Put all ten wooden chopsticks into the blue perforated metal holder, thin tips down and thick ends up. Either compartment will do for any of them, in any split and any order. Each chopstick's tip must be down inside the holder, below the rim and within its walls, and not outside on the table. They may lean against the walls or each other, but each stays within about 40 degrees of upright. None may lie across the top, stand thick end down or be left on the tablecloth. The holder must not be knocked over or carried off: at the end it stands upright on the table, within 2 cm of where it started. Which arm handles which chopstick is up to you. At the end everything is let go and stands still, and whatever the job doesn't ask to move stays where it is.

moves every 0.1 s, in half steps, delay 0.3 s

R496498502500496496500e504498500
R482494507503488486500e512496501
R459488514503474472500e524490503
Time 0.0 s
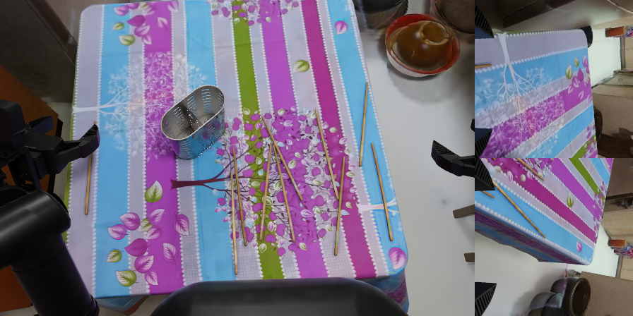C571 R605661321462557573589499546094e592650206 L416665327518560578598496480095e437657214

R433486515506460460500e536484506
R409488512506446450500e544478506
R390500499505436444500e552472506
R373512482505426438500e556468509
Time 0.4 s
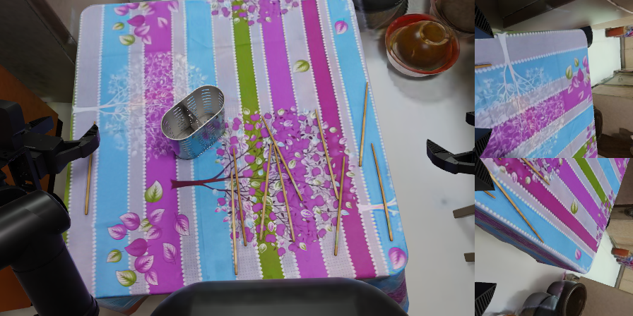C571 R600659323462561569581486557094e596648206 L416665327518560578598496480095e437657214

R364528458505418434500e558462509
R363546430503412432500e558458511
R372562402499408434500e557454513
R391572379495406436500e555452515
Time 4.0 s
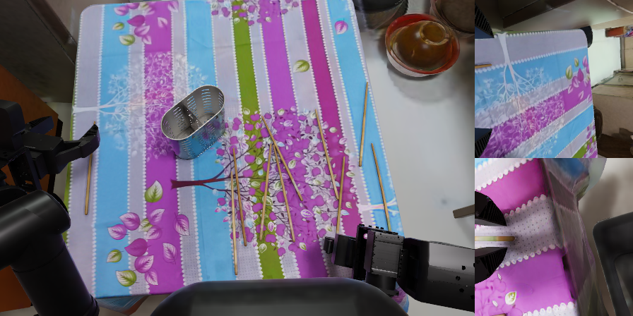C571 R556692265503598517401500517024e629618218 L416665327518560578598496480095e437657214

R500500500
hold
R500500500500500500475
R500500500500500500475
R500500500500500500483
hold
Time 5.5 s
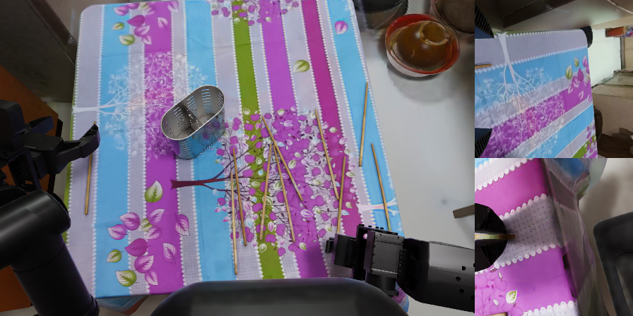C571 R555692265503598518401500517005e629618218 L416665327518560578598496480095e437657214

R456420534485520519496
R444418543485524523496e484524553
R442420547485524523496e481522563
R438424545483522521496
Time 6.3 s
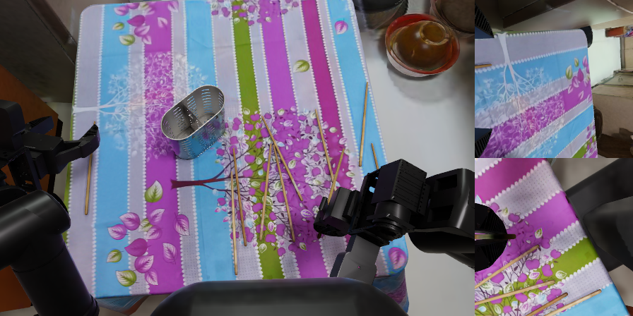C571 R540668273483598494411487543005e623625233 L416665327518560578598496480095e437657214

R427428553481522521496
R425428553481524523496e454498578
R427428555481524521495
R427428555481522521496
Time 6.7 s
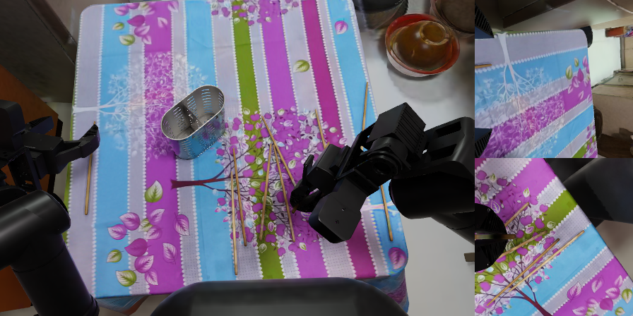C571 R526653282466593484422482560005e614630248 L416665327518560578598496480095e437657214

R425428553479522523495e447488568
R427428555479522523495e455478564
R429430559481522521496
R427430557479522521495
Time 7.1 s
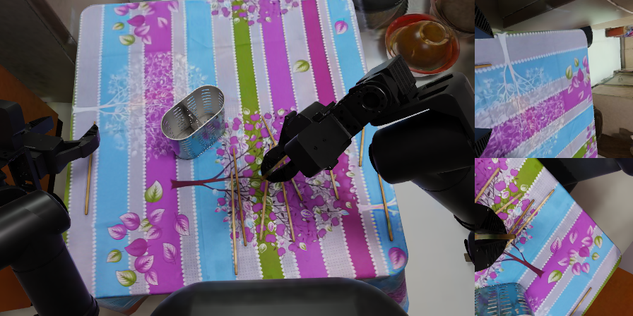C571 R511640292449583477437482575005e603631262 L416665327518560578598496480095e437657214

R427430555479522521495e446478550
R427430559479522523495e452472548
R431432559479522521495
R431434559479522521495
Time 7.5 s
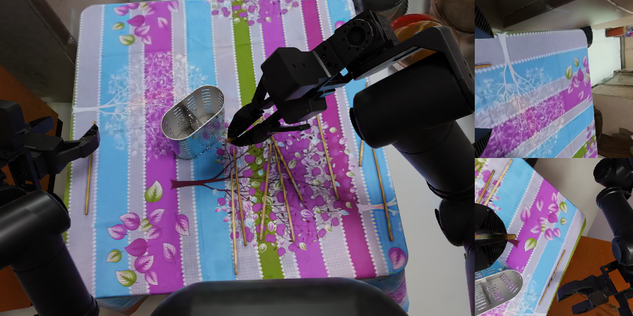C571 R497626303433570474452487587005e592628273 L416665327518560578598496480095e437657214

R431430559479522523496
R433432559477522523495e439480527
R435432559477522523495e441478525
R439434563479524523496
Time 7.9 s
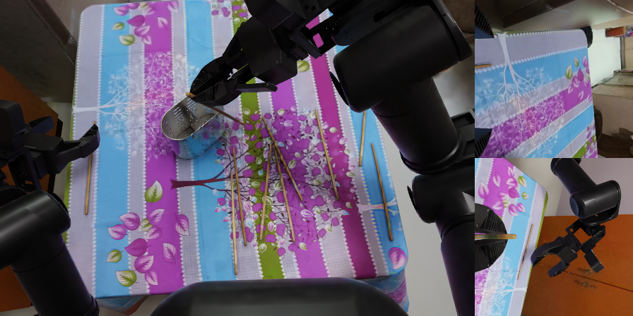C571 R482613315420555476469496595005e580624281 L416665327518560578598496480095e437657214

R435434559477522523495
R450446548481518519496
R462454538485514515495
R481474521492508508495e492484508
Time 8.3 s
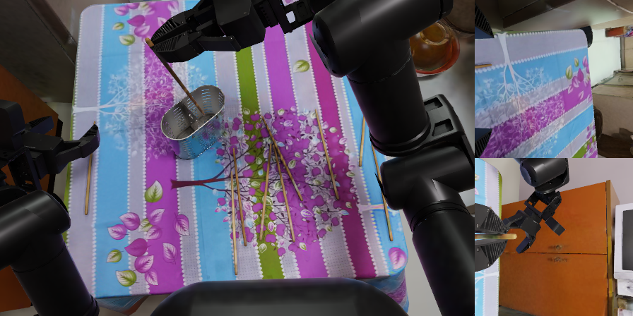C571 R469601327409538482484508598005e566621285 L416665327518560578598496480095e437657214

R494488508e510488506
R504498506
hold
R500496500
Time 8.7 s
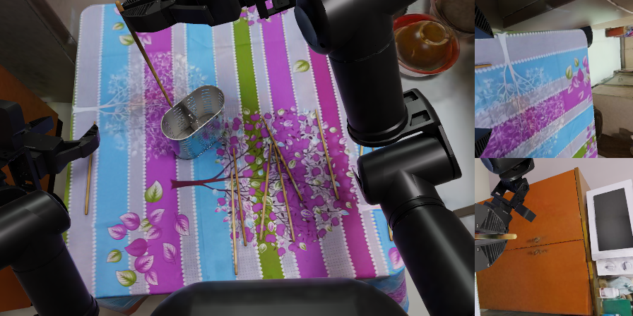C571 R462594333405528486491516598005e558619287 L416665327518560578598496480095e437657214

R502496500
hold
hold
hold
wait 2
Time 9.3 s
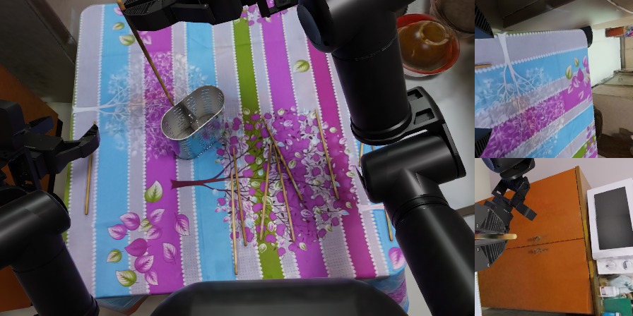C571 R463594333405529487491516598005e559619287 L416665327518560578598496480095e437657214

hold
R504528496
R506556492
R508578490
R507578486e539540472
R509578486e543536472
R506552492
R505552488
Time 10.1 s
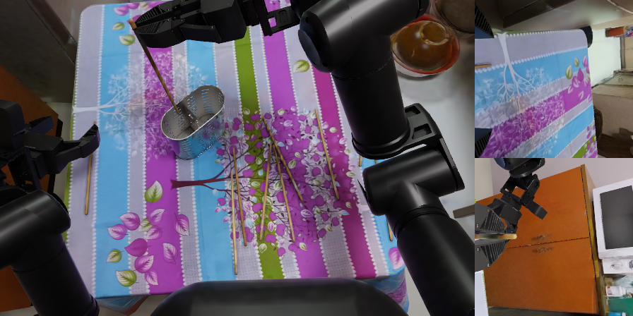C571 R464604332405528487491515598005e562625283 L416665327518560578598496480095e437657214

R507562488
R509582486e535530470
R505552488e531514483
R506552490
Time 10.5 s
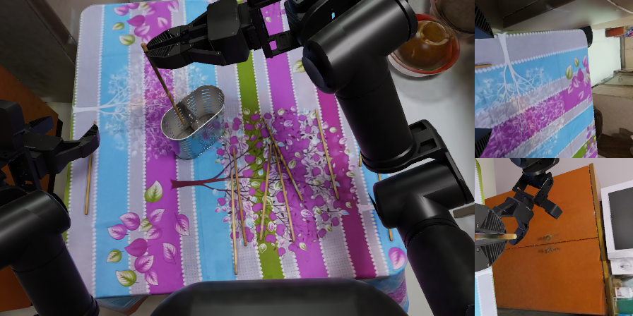C571 R466615331405528487491515598005e568630279 L416665327518560578598496480095e437657214

R506562490
R509574488
R507562488
R504552490
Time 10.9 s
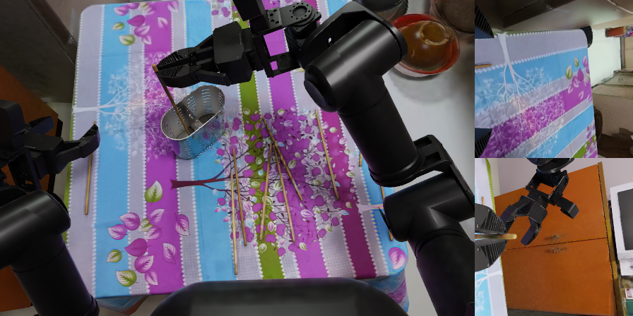C571 R467626329405528488491515599005e573634274 L416665327518560578598496480095e437657214

R502534494498498500521e518502493
R502516496498498500521e518494503
R502504500500500500518
R498502498500500500508
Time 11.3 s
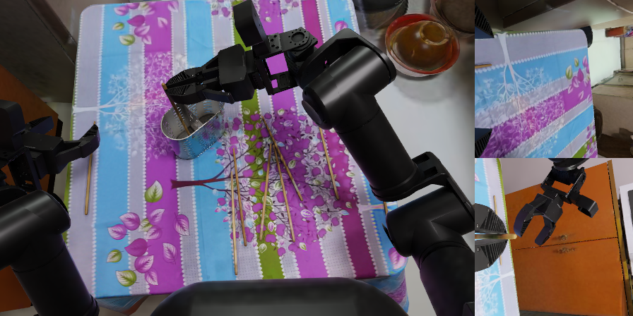C571 R468637327405528487491515598006e575638270 L416665327518560578598496480095e437657214

R538478502
R578452508
R598438501510494496500
R593436478516486493500
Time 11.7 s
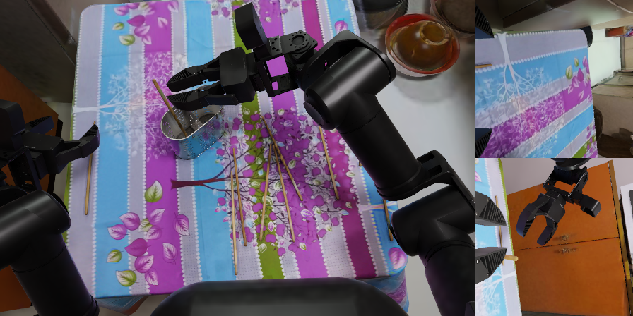C571 R470638327405528486491516598024e579637270 L416665327518560578598496480095e437657214

R586436458523480487500
R582436448525476485500
R577436437525472483500
R573438435525472481500
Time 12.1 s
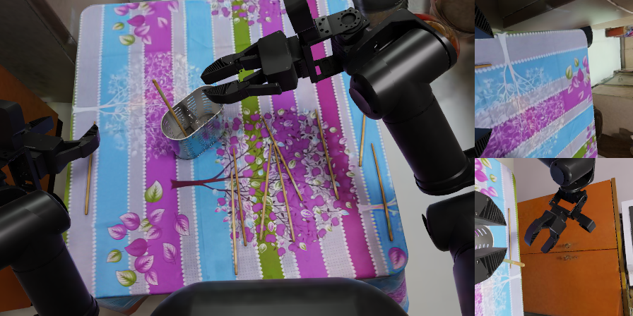C571 R488627325407533482484510598025e591631271 L416665327518560578598496480095e437657214

R540462462517484489500
R511486488506496498500
hold
hold
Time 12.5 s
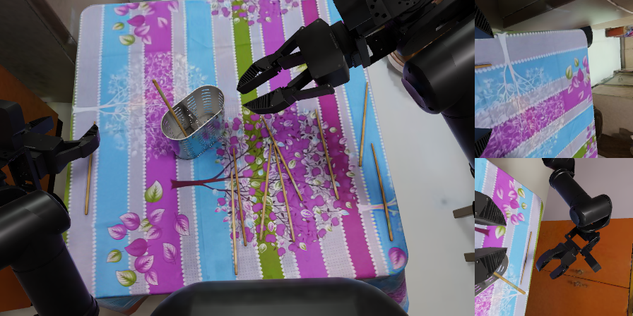C571 R503615313416547472467497594025e603621272 L416665327518560578598496480095e437657214

hold
hold
R496504498500498498500e498500502
R484518489504494496500e494500504
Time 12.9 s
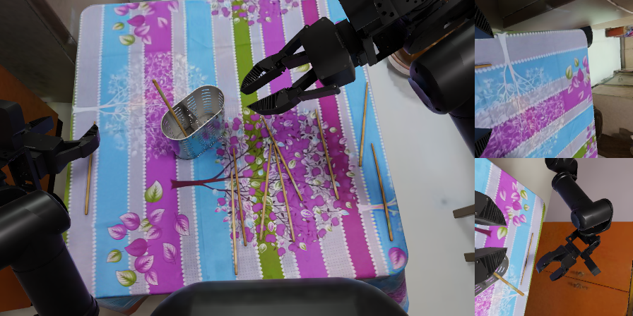C571 R504614312417548472466496594025e604620272 L416665327518560578598496480095e437657214

R471538477508488492500e488502507
R458560462511480486500e481504511
R450576448515472483500e475504515
R445590433519466481500e471506517
R448602420521462479500e469506517
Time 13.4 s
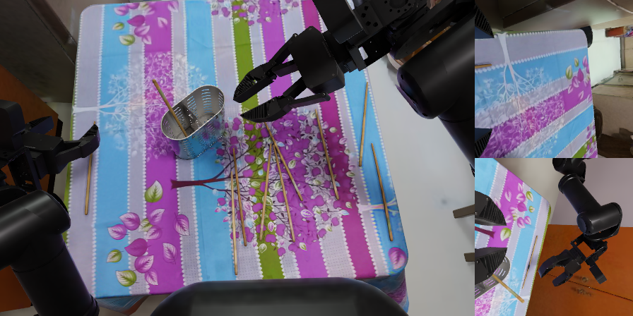C571 R500620310420553470461494592025e603620272 L416665327518560578598496480095e437657214

R454610406521456477500e467506517
R465616394523450477500e465506516
R477618389525446477500e465504516
R493618386523444477500e467504515
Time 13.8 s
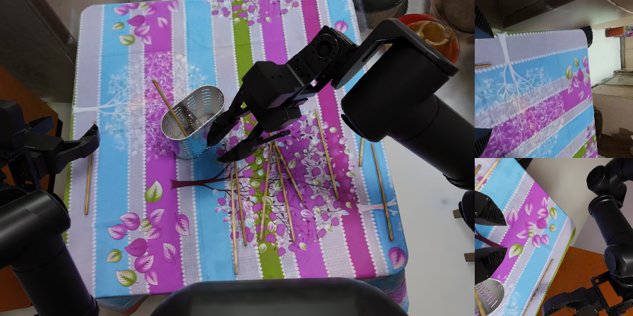C571 R490638297437568462440488579025e598621275 L416665327518560578598496480095e437657214

R509614386523442477500e467502515
R525608391521442479500e471502513
R537598400519446481500e475500511
R544586412517450483500e480500509
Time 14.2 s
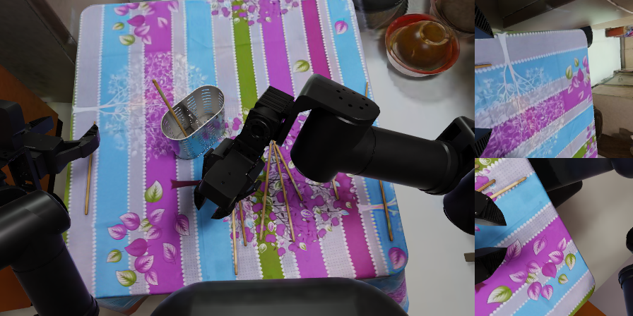C571 R487662276464583457413488548025e591622278 L416665327518560578598496480095e437657214

R545572426515454487500e482500507
R543558442513462489500e484500507
R534542460508472490500e488500505
R521524475504482494500e492500504
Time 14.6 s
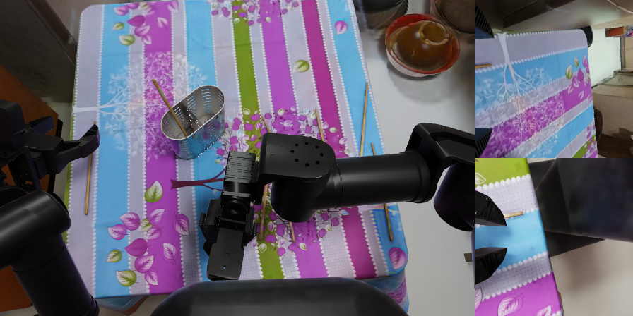C571 R494681257490592461401495512025e586623280 L416665327518560578598496480095e437657214

R508510492502494498500e496498502
hold
hold
hold
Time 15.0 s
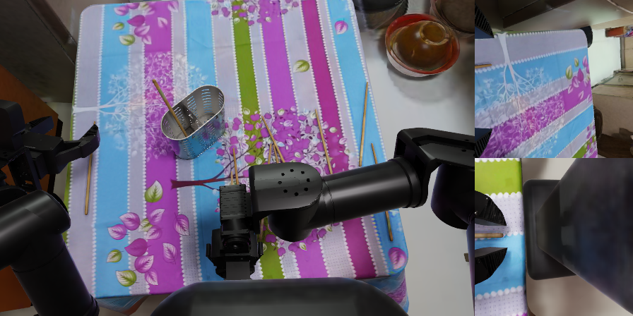C571 R499688250501594465400500495025e584623281 L416665327518560578598496480095e437657214

hold
R502510500500498500493
R502518500500496500493
R502520502500498498494
R500514500e494492508
R500508500500500500480e496488510
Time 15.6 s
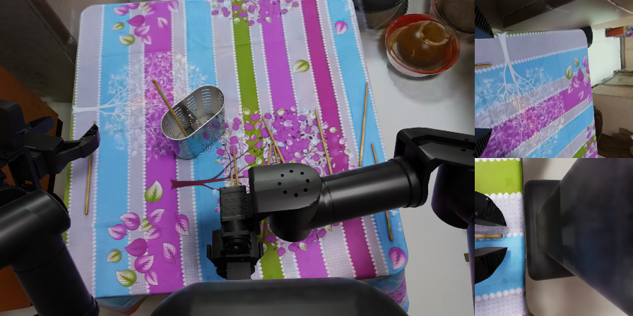C571 R500689250502594466400500494022e584622281 L416665327518560578598496480095e437657214

R500504502500498500481
R500502500500500500488
hold
R498478506498504504500
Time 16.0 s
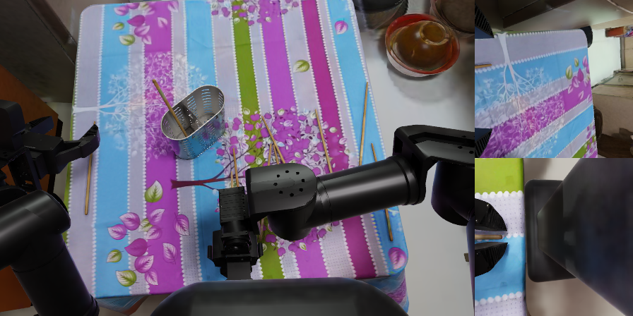C571 R500691250502594466400500493009e584621282 L416665327518560578598496480095e437657214

R493454514496510506500
R484426537495520514496e536466506
R478412551491526522496e548464502
R473410567491530524496
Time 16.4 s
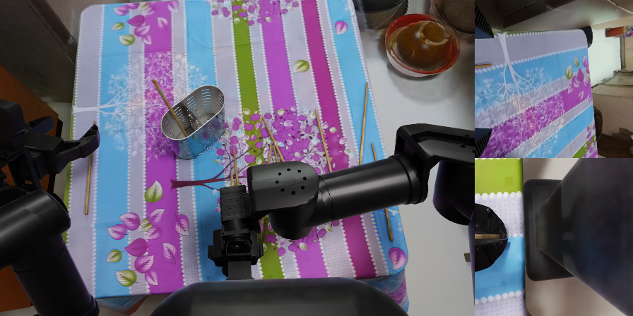C571 R500689250500593464400499495005e585620282 L416665327518560578598496480095e437657214

R471412569491530522496
R471414573489530522496
R470416577489530524496
R470420581487530523496
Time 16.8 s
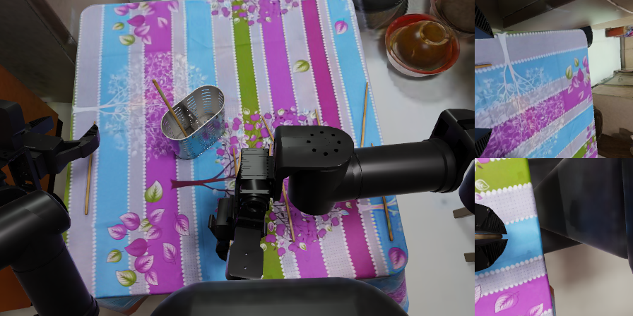C571 R495672260481589459402485514005e593615282 L416665327518560578598496480095e437657214

R470420577485530521496
R470422579485530521496
R470424579485530521496
R472426579485530521496
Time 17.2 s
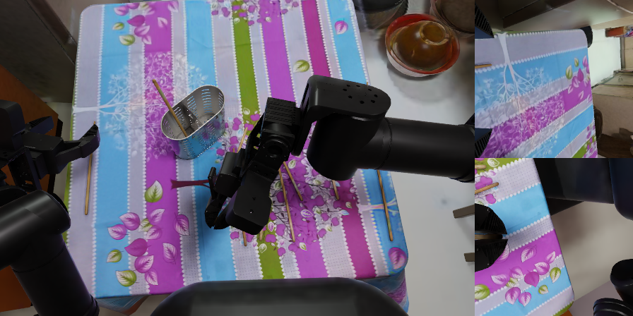C571 R489655274459580457411473535005e598611281 L416665327518560578598496480095e437657214

R472428577483528521496
R473430575483528521496
R471432573483528521496
R473434569481526521496
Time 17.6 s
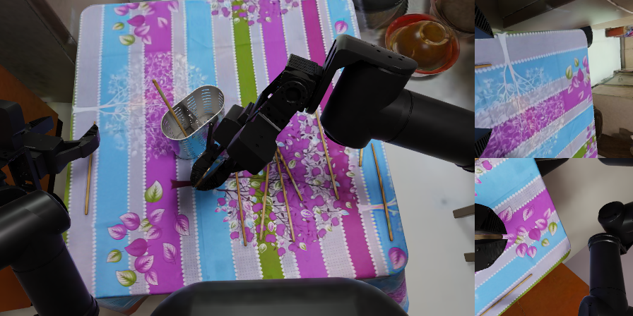C571 R482640289439567459425465556005e599610281 L416665327518560578598496480095e437657214

R475436569479524523496
R475440567479524523496
R477442563479526521496
R479446557479524521496
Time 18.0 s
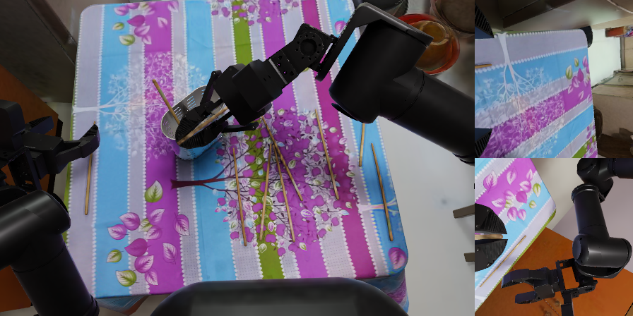C571 R477626303422552464442464573005e598611282 L416665327518560578598496480095e437657214

R479448555479524523496
R482454551477522523496
R484456547477522523496
R484460545477522523496
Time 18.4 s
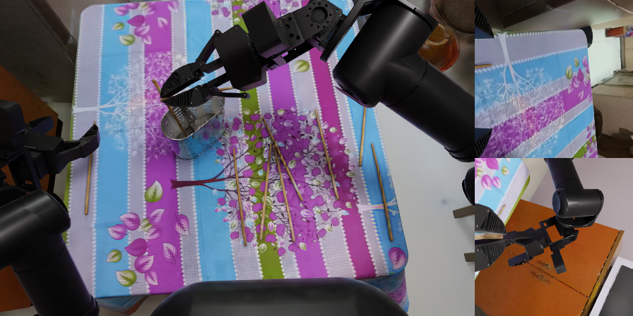C571 R472614315410533473462468587005e595613282 L416665327518560578598496480095e437657214

R486464541475520523496
R488468536475520523496
R491472532475520523496
R493476524475518523496
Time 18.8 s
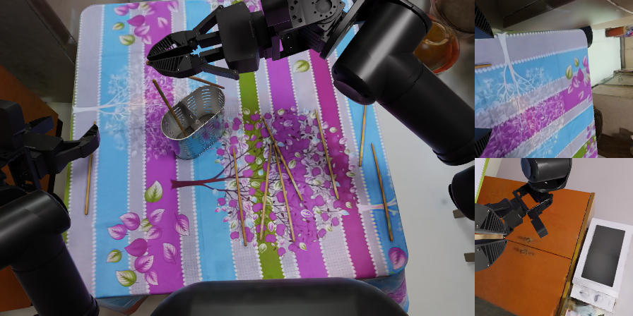C571 R468605324402514483481479596005e593618281 L416665327518560578598496480095e437657214

R493478520475516523496
R495484514475516525496
R498486510475518525496
R500492504479514519496
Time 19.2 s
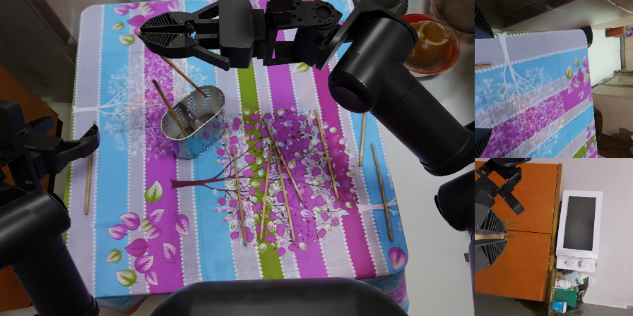C571 R466599331400496497497494600005e590624278 L416665327518560578598496480095e437657214

R500494500485508515496
R500496500492504510496
hold
R502496500
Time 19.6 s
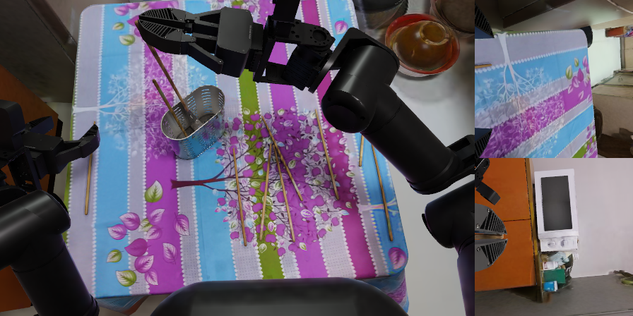C571 R466597333402482509508510599005e589631273 L416665327518560578598496480095e437657214

R500496498
hold
hold
hold
hold
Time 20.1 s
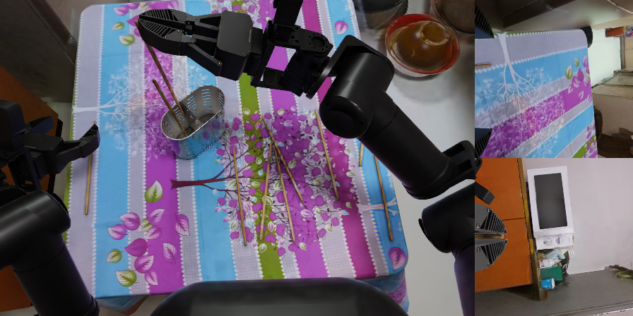C571 R466597333403480511508513599005e588633271 L416665327518560578598496480095e437657214

R504526496
R508554492
R508580490
R510584492
R510582492
R510582492
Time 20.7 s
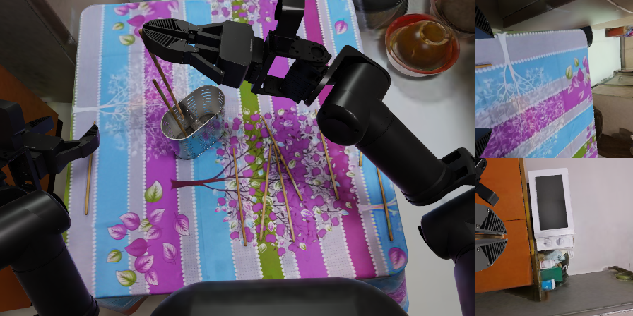C571 R467602331403478511508513599005e588635268 L416665327518560578598496480095e437657214

R510584490
R508572492
R506560494
R506548494
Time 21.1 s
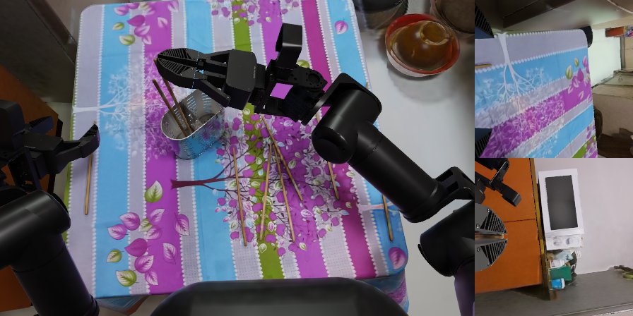C571 R469617330403478511508513599005e589639263 L416665327518560578598496480095e437657214

R502534496500500498522
R500516498500500498522
R500504500500500500518
R500504500500500500508
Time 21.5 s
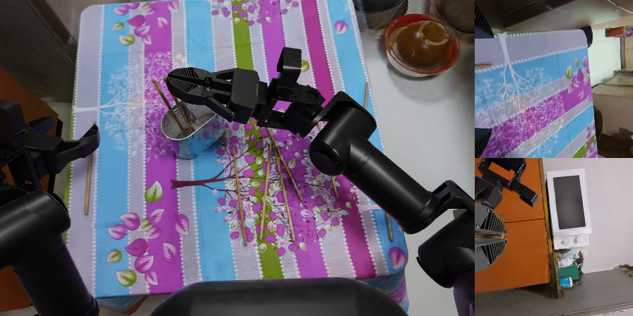C571 R470627328403479511509513599006e589642259 L416665327518560578598496480095e437657214

R538480494
R579456490
R599440479508492494500
R590438458515484489500
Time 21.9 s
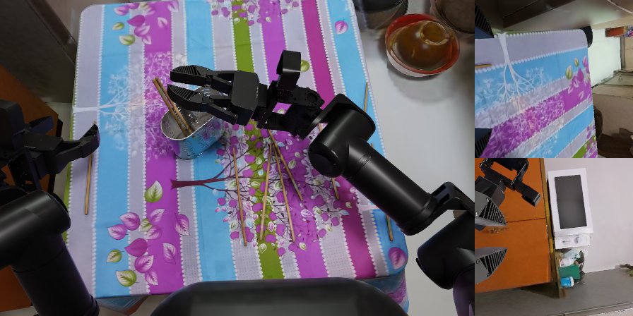C571 R471628328403479511508513599025e591641259 L416665327518560578598496480095e437657214

R551462474510490492500
R516486493
R498502496
hold
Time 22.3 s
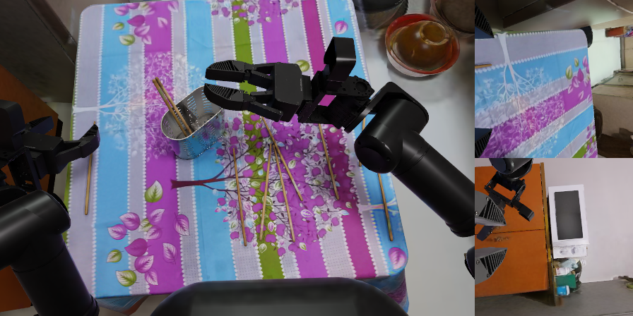C571 R488617323402483504503508600025e605634256 L416665327518560578598496480095e437657214

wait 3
R496502494500498498500e500498502
R483508475506492494500e498498506
R466518452513484489500e493498514
R451528428519476485500e489496520
R442540405525468479500e485494525
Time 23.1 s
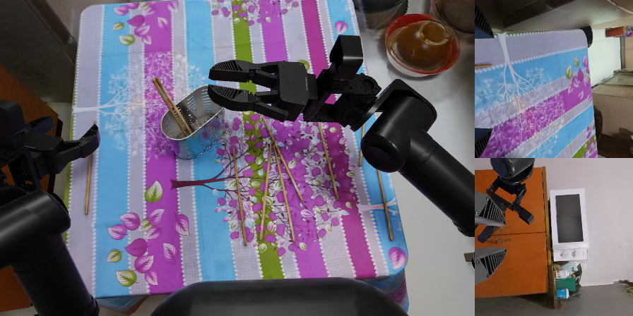C571 R488617321401484502501507600025e606633257 L416665327518560578598496480095e437657214

R439552385529462475500e481494529
R446564373533458472500e479492531
R456578366540454468500e478488535
R470590366544450466500e476484539
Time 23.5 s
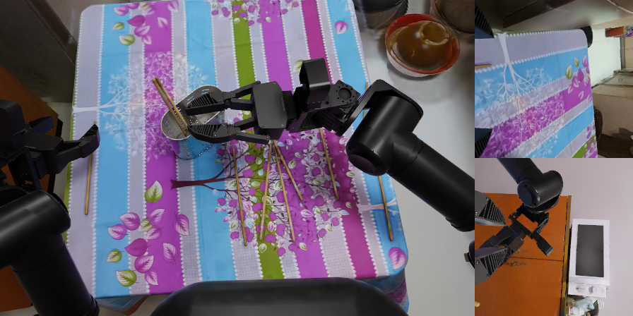C571 R478625305402498482482493598025e604632260 L416665327518560578598496480095e437657214

R488600371546448464500e474482541
R507608384548450462500e474480539
R527610401550450460500e476476539
R542608420552452460500e474474539
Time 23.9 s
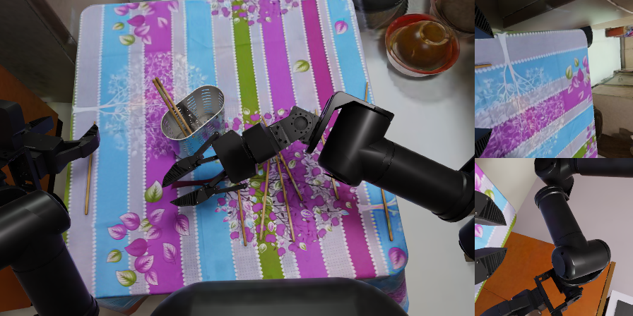C571 R471642278416530455448475581025e600629267 L416665327518560578598496480095e437657214

R555602442554454462500e476472537
R564594463552456464500e478470535
R569584485552458464500e478468535
R570572503550462466500e479468531
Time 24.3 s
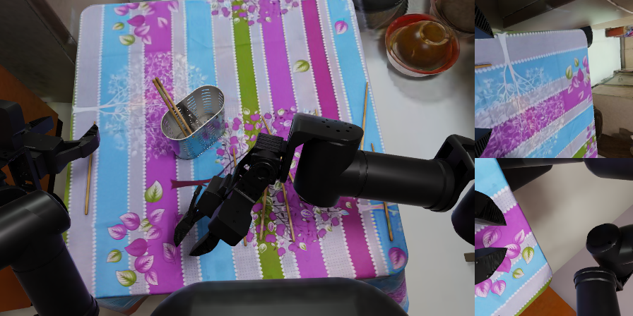C571 R477665260447568449417470547025e595625275 L416665327518560578598496480095e437657214

R565556513547468472500e483468527
R561544523543472476500e487470523
R555532525539474478500e487472521
R547522528533480481500e489476518
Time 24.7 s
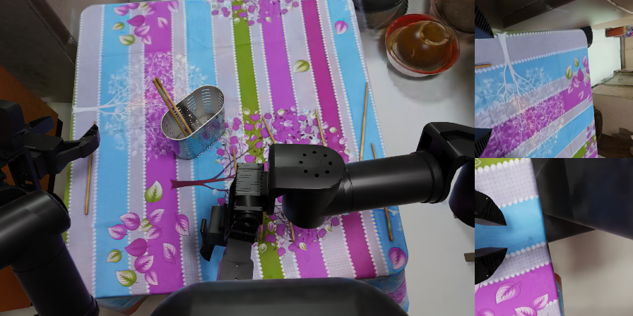C571 R491682258479593469402482512025e590619281 L416665327518560578598496480095e437657214

R537512524527484487500e493478514
R527508521520490491500e496484510
R514504511510494494500e496490506
R506500504e498496504
